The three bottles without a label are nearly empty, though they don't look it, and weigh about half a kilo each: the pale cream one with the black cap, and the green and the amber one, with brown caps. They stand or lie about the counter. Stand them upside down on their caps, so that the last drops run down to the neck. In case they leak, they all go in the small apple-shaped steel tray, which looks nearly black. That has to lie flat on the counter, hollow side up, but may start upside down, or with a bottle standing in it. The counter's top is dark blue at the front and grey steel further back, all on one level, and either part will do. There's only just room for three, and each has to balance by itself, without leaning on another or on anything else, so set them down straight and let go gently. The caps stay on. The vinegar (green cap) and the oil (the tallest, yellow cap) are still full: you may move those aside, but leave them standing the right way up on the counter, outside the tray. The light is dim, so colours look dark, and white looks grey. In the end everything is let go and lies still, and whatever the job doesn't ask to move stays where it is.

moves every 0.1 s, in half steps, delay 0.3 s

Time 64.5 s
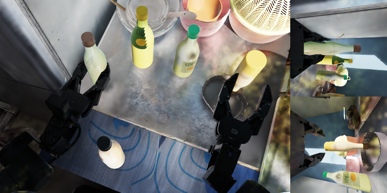C570 R565661322540488591408500540069e587628207 L468684344540502592592500460047e398644228

hold
hold
hold
R496500489501498508500 L504476500501500504490
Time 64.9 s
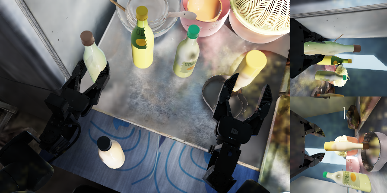C570 R565661322540488591408500540069e587628207 L468683345540501592592500460047e398644228

R491498476501494515500 L508454499503500508490
R489504470501492519500 L515434494507500514490
R491508469500490523500 L520432491508498521490
R494508477501492519500 L518448491506500515490
R493508475499492520500 L520448491508500516490
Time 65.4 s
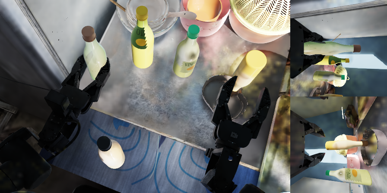C570 R563660320538490592407493537069e587628205 L469677345539501592592504460047e395642228

R487508471499488526500 L522446490510498526490e488492492
R491508476499492520500 L524450489509500520490e495496491
R491510476498492522500 L522452490509502520490
R485510471497488533500 L526448488511502530490
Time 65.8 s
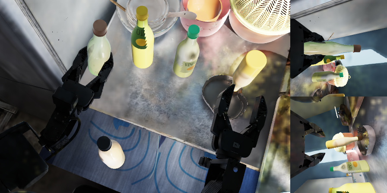C570 R560662315532495595407478530069e589627201 L472666344538502592590520462047e391640227

R483514466496488536500 L535436485516504532490
R481514465495488534500 L539438485518504532490
R479512467495488534506 L538446486516504532490
R481512466494490534506 L539446485516506532490
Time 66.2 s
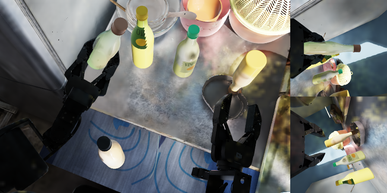C570 R557664310525502597412460524069e591625197 L477656342539502592584541464047e389639228

R479512467494490534508e508486469 L540450487518508532490
R477512468494490536505e508486469 L540454487518510532490
R480512469492492537506 L538458488518510532490
R478510470492492535500 L538458488520510531490e503498542
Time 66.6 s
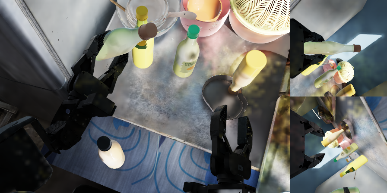C570 R552666303514511598423439518075e592623192 L484645340541501591569564468047e388638234

R478510470492492535506 L540464487522512530490e503498544
R478512470492494535505 L538468488519512529490
R474512471489494534506 L537472491520512531490
R473512472489494534505 L537470491523512528490
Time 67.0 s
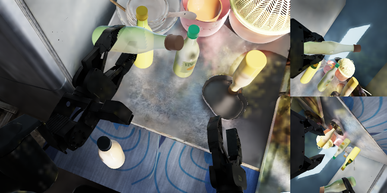C570 R547669297504518598440422517081e594620188 L492637338548500588549583474047e387638244

R475508473492496535506 L537476491523512528490
R475508473490496536505 L535484491524512530490
R473510474490496536506 L536484493523514528490
R475508477491498533500 L536486493523514528490
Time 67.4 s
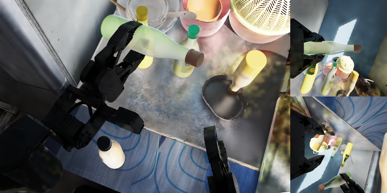C570 R541671292493525597462410521088e597616184 L499632336556498583527595483047e387635254

R473510478489498534506 L535486496525514527490
R472508476490498536505 L537490495527514526490
R475508477492500535505 L535494496527514526490
R473510478491500533500 L535496496526514524490
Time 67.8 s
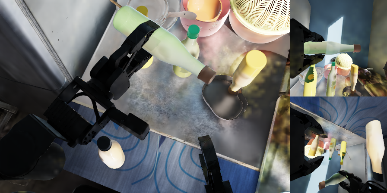C570 R534674286483529594486405527094e598612182 L507629334565498576506600498047e387632262

R471512479489500534500 L533498498528514524490
R472512481489502534500 L533500498528514524490
R472512481491502533500 L533504498529514521490
R469512479492502535500 L534504500529514521490
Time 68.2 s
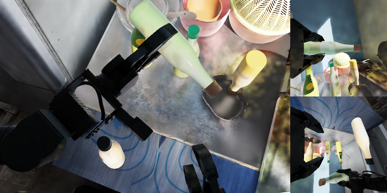C570 R527676281474531592511407534099e599611180 L515628333573498568487598517047e387629269

R467514480490504536500 L534508500529512521490
R468514482490504536500 L534508500531512521490e514498516
R466514483492506535500 L536514499530512519490
R466516483491506533500 L536512504530512519490
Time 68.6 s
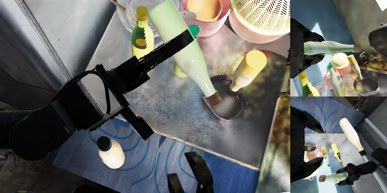C570 R519678277467529590535416540099e598611179 L522630332581498559474589538047e389626275

R461516482492506535500 L537514501532512516490
R464516483494508534500 L538516499533512515490
R462516484494508534500 L538524499532512516490
R460518483492508535500 L539524501533510515490
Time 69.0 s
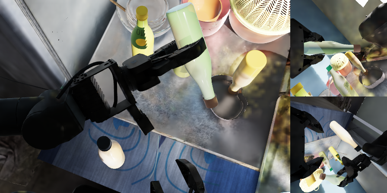C570 R511680273463526589557431544099e595616179 L529634331586499550466573559047e392625278

R460518485494508534500e461540487 L540528500533510515490
R460518485494510536500e457542486 L542532499533510514490
R461520487494512536500 L541534502535508513490
R457518486495512534500 L540538500535508513490
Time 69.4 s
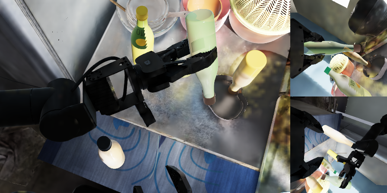C570 R503682270462520590575450543099e590623178 L537640331591499542464552578047e398626282

R453518488495512534500 L542546499532508512490
R452520490498510535500 L543550501532506512490
R473516495499506520500 L528528500519504506490
R480514499499506513500 L523522500513502501490
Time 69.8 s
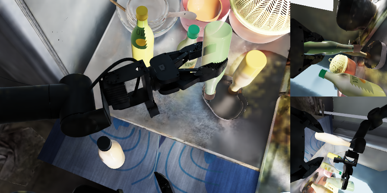C570 R494685267465513593589473538099e580631177 L545648331593500536465526590047e406628285

R481510501499508515500 L524522502518502502490
R475510501499506515500 L525530497514504503490
R483510500498504511500 L519520499511502500490e526516490
R489508504499504509500 L515512501508502499490e524514489
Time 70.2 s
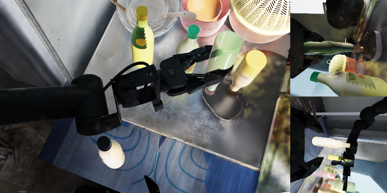C570 R488687266468507594594488533099e571638177 L551656331594500534466510594047e413630285

R491508505500504506500 L513510500
R492506507 L509506501503500497490
R496506506499502503500 L510502498
R498506505 L508502497
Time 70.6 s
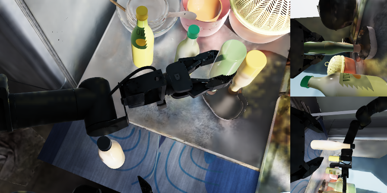C570 R484688267470505595595496530099e566641178 L554662331595500532468502595047e418632284

R498504505499502503500 L508502497502500499490
R498504505 L508502497
R498504505499502503500 L508502497
R498504505 L507500495503500497490
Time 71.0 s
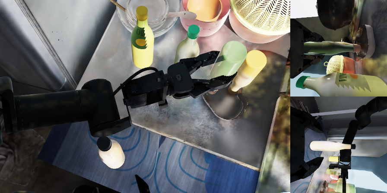C570 R482688268471504595596498530099e563642179 L555664332595500532468501595047e421633283

R500504504 L506496493
R503504501 L506496493
R504504500 L504494494
R503502501 L504492494
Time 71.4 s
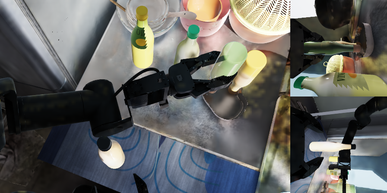C570 R481688268471504596596500529099e562643179 L556665333594500533467500594047e422634283

R503502501 L504492494
R503502501 L504492494
L502496495
hold
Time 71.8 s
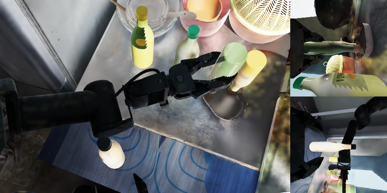C570 R481688268471504596596500529099e562643179 L556665332594500533467500594047e423634283

hold
hold
hold
L498512501500508500490
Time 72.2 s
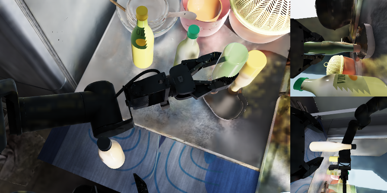C570 R481689268471504596596500529099e562643179 L556665332595499533467500595047e423634283

L497522503500512500490
L495518510499506503490
L497512510500504500490
L500510506500506500490
L497516510
L499508509500502500490
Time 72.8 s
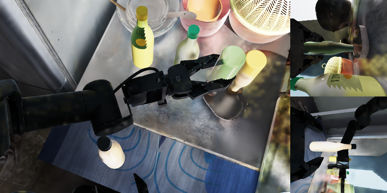C570 R481689268472504596596500528099e562643179 L556668331596499526474500596047e425635283

L500504506
L498504507
L498504507
L500506504
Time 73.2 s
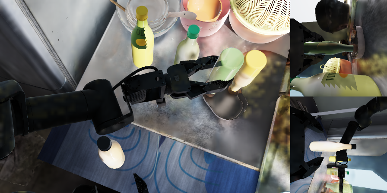C570 R481689268472504596596500528099e562643179 L556671332597500523477500597047e427635282

L500506504
L500504504
L500504504
L497504503
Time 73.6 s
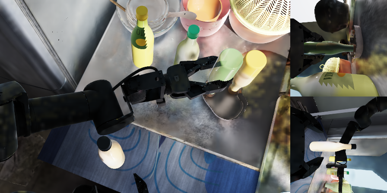C570 R481689268472504596596500528099e562643179 L556673332597500523477500597047e428635282

L497504503
L497504503
L497504503
L499502503
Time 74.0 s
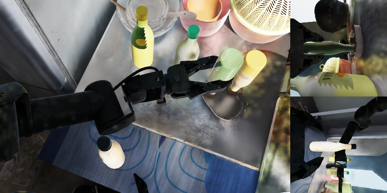C570 R481689268472504596596500528099e562643179 L556673332597499523477500597047e429636282

hold
hold
L498502501500500500527
L498502501500500500527
L498502501500500500525
L499502498500500500512
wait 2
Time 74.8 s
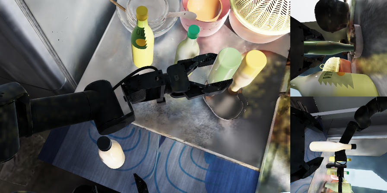C570 R481689268472504596596500528099e562643179 L556673333597499524476500597066e429636282

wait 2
R499502526 L492494496
R496502553501502502500 L483486494
R490498565 L462474490
R486498561 L448464485
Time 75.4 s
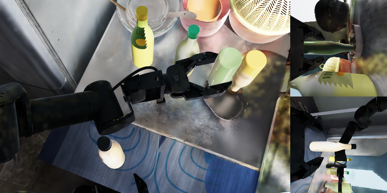C570 R481689269471505596596500529099e561643180 L555673333597499524476500597073e427635282

R491500540 L462474489
R493498526 L467476485
R492500520 L462472484
R492498518 L462474490
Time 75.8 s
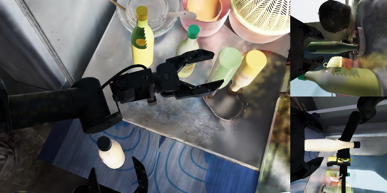C570 R480689280473504596596501527099e559645184 L548667331597499524476500597073e417633283

R494500513 L482488492
R495500508 L494498496
R498500505500500500460 L499502496
R497500503500500500460
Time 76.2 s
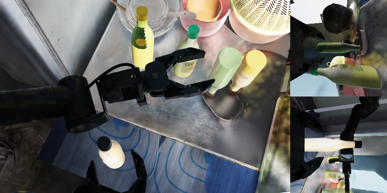C570 R479689284473504596596501527099e557646187 L542662329597499524476500597073e409630284

R496500501500500500460
R496498501500500500460 L497504499
R498500501500500500460
R498500501502500499460
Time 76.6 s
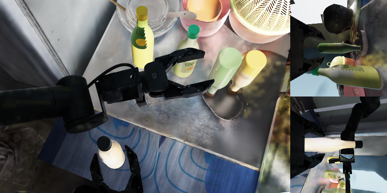C570 R479689284473504596596500527068e557646187 L541661329597499524476500597073e408630284

R498500501502500499460
R500500500500500500460
R500500500500500500460
R500492500
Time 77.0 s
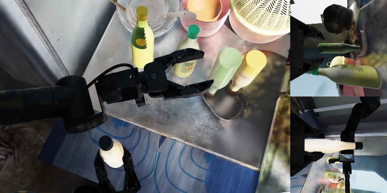C570 R479689285473504596596500527048e557646187 L541662329597499524476500597073e408630284

R500486500
R500474500
R497466499
R498466501
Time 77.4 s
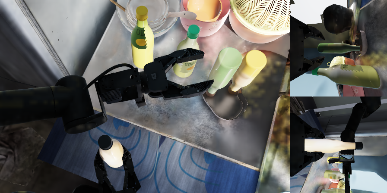C570 R479689285473504596596500527048e557646187 L541662329597499524476500597073e408630284

R498476501
R498478501
R498478501
R498476501
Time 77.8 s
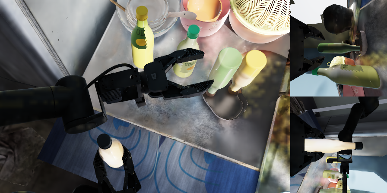C570 R479686285473505596596499527048e559645186 L541662329597499524476500597073e408630284

R498478501
R498478501
R500478500
R500482500
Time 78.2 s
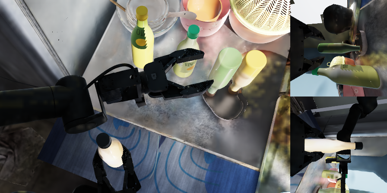C570 R479684284473505596596499527048e560645186 L541662329597499524476500597073e408630284

R499486503
R499488503
R499488503
R499488503
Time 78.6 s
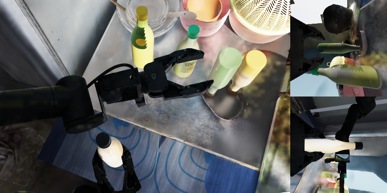C570 R479682284473505596596499527048e561644185 L541662329597499524476500597073e408630284

R499488503
R498488501
R498492501
hold
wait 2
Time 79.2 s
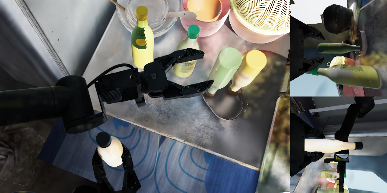C570 R479681285473504596596500527048e561644185 L541662329597499524476500597073e408630284

R511494496502500493490
R524490491503498484490
R539492490504498475490 L497500499
R546492492505500468490
R552490496508500465490 L497498499
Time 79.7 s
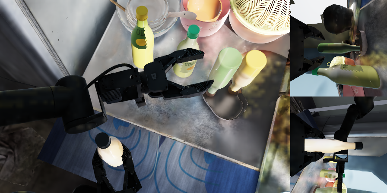C570 R480680284473504596596497528048e563643185 L541662329597499524476500597073e408630284

R554490497510498462490 L497496499
R555492499509500460490 L496498500
R554490501507500461490 L496500500
R550488503507500461490 L496500501
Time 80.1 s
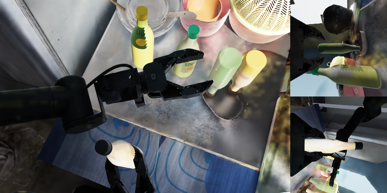C570 R488678282473506596592474528048e572639183 L541662328597499523477500597073e407630283

R551490505509502460490 L494500502
R549490505509502460490 L494498502
R549490505506502459490 L496498500
R547490506507502461490 L496496500
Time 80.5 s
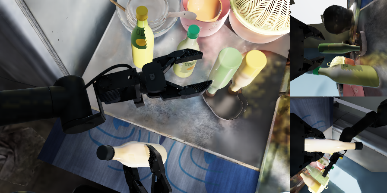C570 R499676282474508596581447526048e580633181 L540662328597499524476500597073e406629283

R545490507507502461490 L496498501
R544492509506502459490 L497498503
R544490509507502461490 L495498504
R544490509507502461490 L495498504
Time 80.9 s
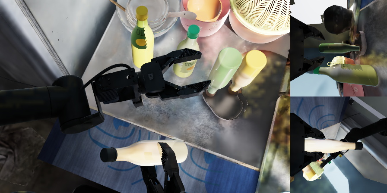C570 R508675283478510597563425522048e585628181 L539661328597499523477500597073e406629283

R545490511508502459490 L495498504
R543490512509502460490 L495498504
R543490514507502461490e506492498 L495498504
R543490514506504459490e506494498 L495496504
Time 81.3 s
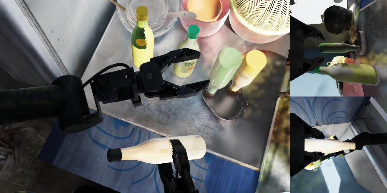C570 R516673285481511598539410518048e588625181 L538662329597499523477500597073e405629283

R546488515509506460490 L496496506
R542490514507504461490 L496496506
R542492516506502459490 L496496506
R545492518508504459490 L496496508
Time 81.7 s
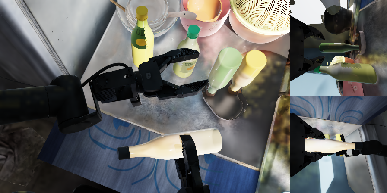C570 R523671287486511598512402513048e590624181 L538662329597499523477500597073e405629283

R546490519508504459490 L496496508
R542488521508504459490 L495496508
R542486523508504459490 L495496508
R544488522508504459490 L495496508
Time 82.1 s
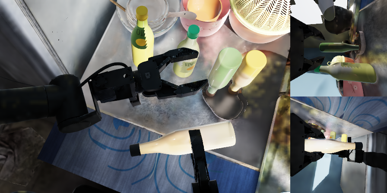C570 R530669290490510599484402509048e591623184 L537662329597499523477500597073e405629283

R543486525508504459490 L496496508
R543486525508506459490 L496496508
R546484526508506459490 L496496508
R542482527509504460490 L495496508
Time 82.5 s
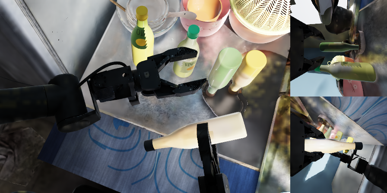C570 R537668294493509599456410505048e592623187 L537662330597499523477500597073e404628283

R543482529509504460490 L495496508
R545484530508504459490 L495496508
R546480532508504459490 L496496508
R547480534509504460490 L496496508
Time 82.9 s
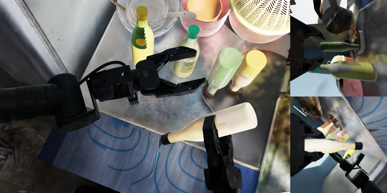C570 R543666299497507600433426503048e593621191 L536662330597499523477500597073e404628283

R545478535509504460490 L496496508
R545480535509506460490 L495496508
R544478537509504460490e506492504 L495496510
R542480540509504460490 L495496508
